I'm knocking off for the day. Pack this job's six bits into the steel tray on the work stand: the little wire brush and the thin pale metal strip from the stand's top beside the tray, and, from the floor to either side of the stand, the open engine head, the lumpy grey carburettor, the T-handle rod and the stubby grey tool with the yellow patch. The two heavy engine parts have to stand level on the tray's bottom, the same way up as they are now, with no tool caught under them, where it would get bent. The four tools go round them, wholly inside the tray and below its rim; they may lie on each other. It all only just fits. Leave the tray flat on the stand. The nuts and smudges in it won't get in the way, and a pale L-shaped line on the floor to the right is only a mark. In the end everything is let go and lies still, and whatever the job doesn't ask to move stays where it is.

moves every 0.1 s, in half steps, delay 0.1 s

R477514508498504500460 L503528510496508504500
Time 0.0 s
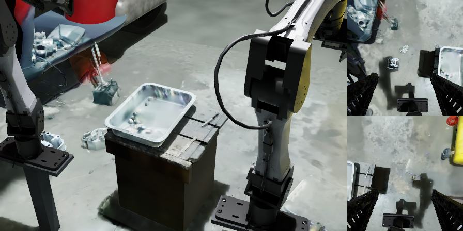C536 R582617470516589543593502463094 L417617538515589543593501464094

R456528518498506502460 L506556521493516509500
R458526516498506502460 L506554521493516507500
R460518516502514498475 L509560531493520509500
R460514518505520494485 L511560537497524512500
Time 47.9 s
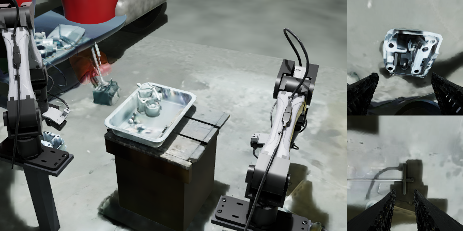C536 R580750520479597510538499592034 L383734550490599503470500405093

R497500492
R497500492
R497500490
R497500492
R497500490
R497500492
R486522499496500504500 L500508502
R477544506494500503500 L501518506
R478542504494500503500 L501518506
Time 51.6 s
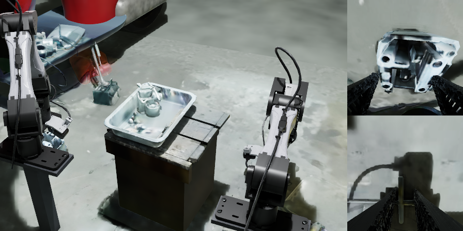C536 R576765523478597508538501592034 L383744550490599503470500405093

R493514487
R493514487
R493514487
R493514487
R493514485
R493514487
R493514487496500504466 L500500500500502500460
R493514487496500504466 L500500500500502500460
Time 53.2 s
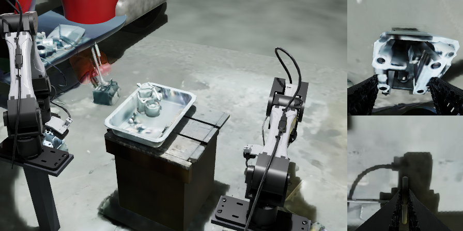C536 R576765524479597509538500592013 L383744550489599503470499405075

hold
hold
R500500500500500500487 L500500500500500500460
R500500500500500500487 L500500500500500500460
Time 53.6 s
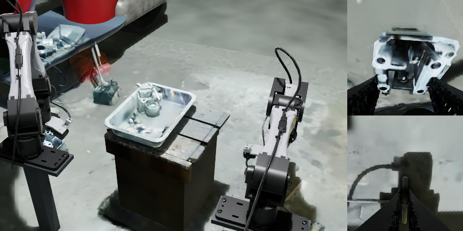C536 R576765524479597509538500592008 L383744550489599503470500405075

R500500500500500500493 L500500500500500500460
R500500500500500500493 L500500500500500500460
R500500500500500500493 L500500500500500500460
R498470496 L494472522508500503490
R499442492 L490446545518500506490
R497400486 L488412545520500506490
R502356498 L490378543522500506490
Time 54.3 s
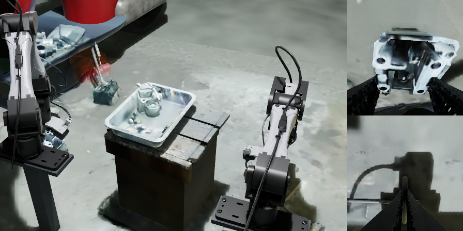C536 R574764518477597504538505592008 L383744550489599503470500405075

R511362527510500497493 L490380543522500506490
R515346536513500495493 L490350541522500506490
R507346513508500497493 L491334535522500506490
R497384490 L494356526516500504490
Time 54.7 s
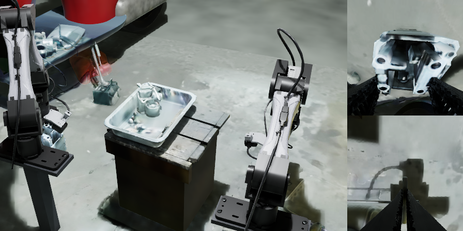C536 R575746521479597510539499592000 L383732551489599507470504405075

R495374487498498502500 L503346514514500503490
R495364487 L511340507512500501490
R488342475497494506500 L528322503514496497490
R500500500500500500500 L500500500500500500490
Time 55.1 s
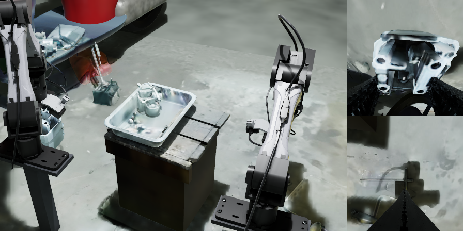C536 R575730520479597509539500592000 L384716550488599508470505405075

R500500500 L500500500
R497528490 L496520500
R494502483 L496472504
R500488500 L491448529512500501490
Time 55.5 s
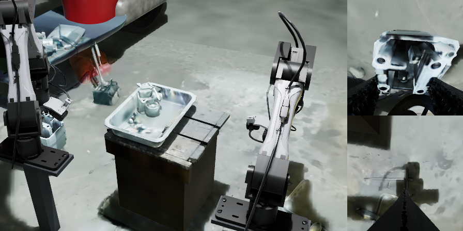C536 R575731520479597509539500592000 L386722545490599501470498405075

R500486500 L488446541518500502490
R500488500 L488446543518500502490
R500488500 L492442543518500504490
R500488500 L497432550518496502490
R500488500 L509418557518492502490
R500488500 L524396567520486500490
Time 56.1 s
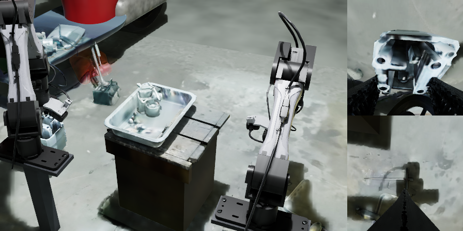C536 R575731520479597509539500592000 L387722546490599501472498404075

R500488500 L541374574520482500490
R500486502 L557350574520476498490
R501484506 L568328567520470496490
R503484508 L577312556521464494490
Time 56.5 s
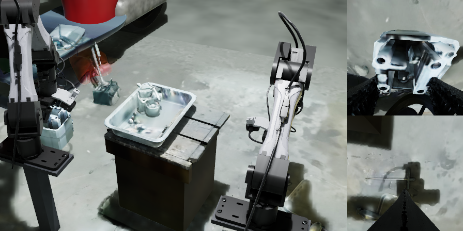C536 R574732519478597508539501592000 L395713553490599503479501402075

R503482510 L585300536519460494490
R503482510 L591292515515456491490
R503482510 L593284493513454491490
R503482510 L591278472513452489490
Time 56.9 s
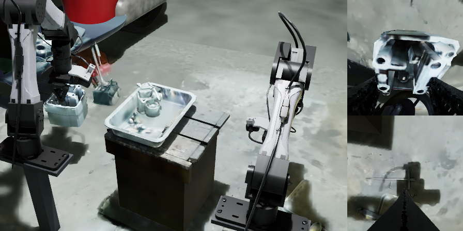C536 R574732519478597508539501592000 L410694558490599505495505400075

R503482510 L585276454513452489490
R503482510 L576276437513452487490
R503484510 L564282424513452487490
R501492506 L552292415513454487490
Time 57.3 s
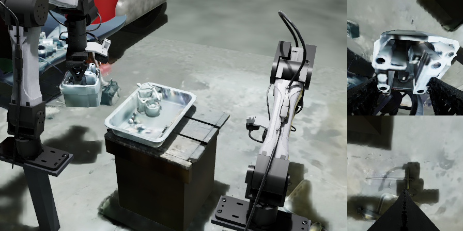C536 R575730520479597509539500592000 L425672553491599505514506401075

L539306409513458487490
L527322410513462487490
L516342415513468487490
L505362426515474487490
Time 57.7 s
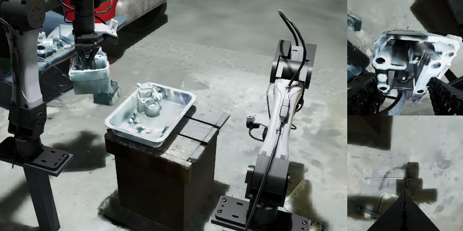C536 R575730520479597510538499592000 L432655543490599503530506405075

L499382444515480487490
L496400459515486487490
L494412473517490488490
L496418482519494486490
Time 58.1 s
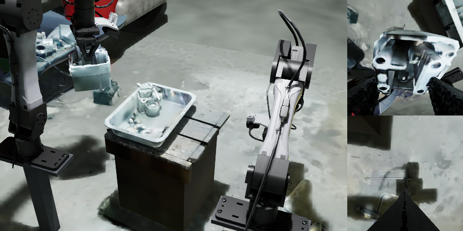C536 R575730520479597510539499592000 L432651538489599501537505407075

L498418484521498486490
L498418484521500486490
L498418484521500486490
L498418484521500486490
L498418484521500486490
L498418484521500486490
L520418464519514486490
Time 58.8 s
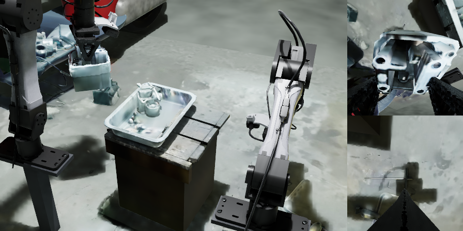C536 R575730520479597510539499592000 L432650538489599501538505408075

L542422444519530486490
L559438429515544489490
L564456424509548491490
L542470444507538495490
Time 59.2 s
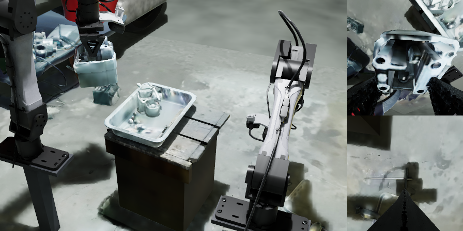C536 R575730520479597510539499592000 L442643529494600508521509403075

R500522500498500502526 L539476449507536495490
R500544502498500502526 L541476448507540495490
R500546504498500502518 L532476457509534495490
R500566504 L539476449509540493490
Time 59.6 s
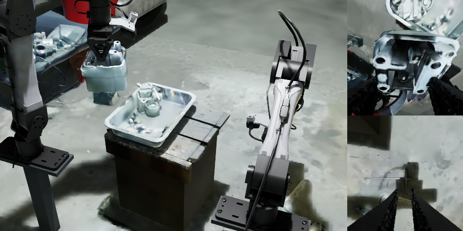C536 R575731521479597510539498592025 L450643521494600507502507400075

R498578502 L541476448507542493490
R498570504498500504500 L532476457507536493490
R498574504 L539476451507540493490
R497574506 L543478448507542493490
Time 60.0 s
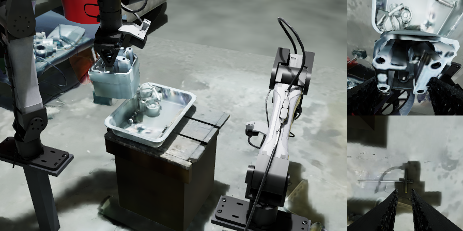C536 R575740521478597509539500592026 L458643513496600508483507402075

R497564508 L534478459507536493490
R496564502497500506500 L536482459505526492490
R496558502497500506500 L533486467503514494490
R496554502 L531488471502508496490
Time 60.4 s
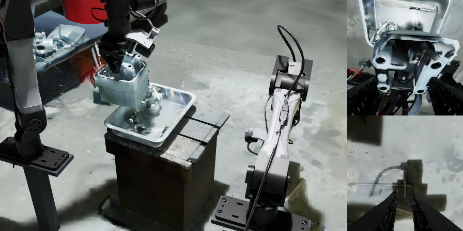C536 R576747523479597509539499592026 L464643505497600508467507406075

R492550495497500506500 L533490473
R491546493497500506500 L530492479500502496490
R492544495497500506500 L524490484
R492540497497500506500 L517490490501496494490
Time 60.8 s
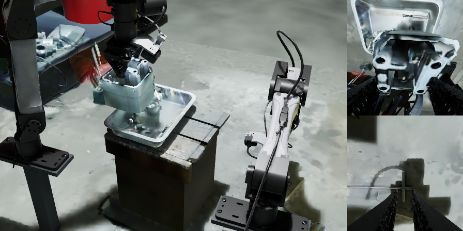C536 R576751523479597509539500592026 L468644500495600508464505407075

R492538497497500506500 L515488487501496494490
R491538493497500506500 L515488487501498494490
R489538491497500508500 L517490488
R489540489495500508500 L517490488500498496490
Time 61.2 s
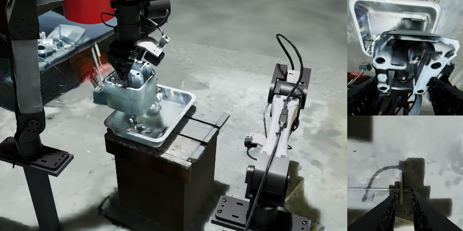C536 R576753524479597509539500592026 L470645498495600508464505407075

R491536491497500508500 L513488491
R491530491497500508500 L511486495501498494490
R489526489497500508500 L504484498501498494490
R489524489497500508500 L504484500501498494490
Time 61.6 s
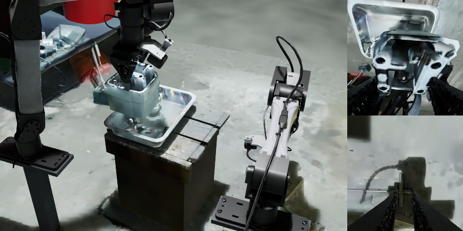C536 R576755524479597509539500592026 L471645497494600507465505407075

R489524489497500508500 L504484500501500494490
R489524489497500508500 L502484500501500494490
R489524489497500508500 L502486500501500494490
R489524489497500508500 L502486500501500494490
R489522489497500506500 L502486500501500494490
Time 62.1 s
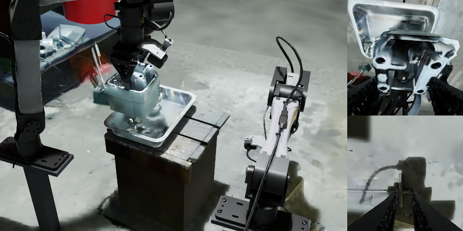C536 R576756524478597509539500592026 L471645497494600507465505406075

R493514491 L502486500501500494490
R496504498 L502484500501500494490
L502486500501500494490
L502486500
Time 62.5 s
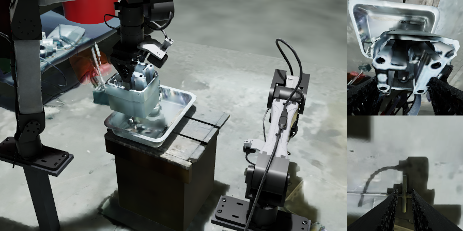C536 R575758522477597508539502592026 L471645497495600508465505407075

L500488498
L500488498
R498510502 L502502500498500498490
R498522502 L502514500498500502490
R500522500 L502514500
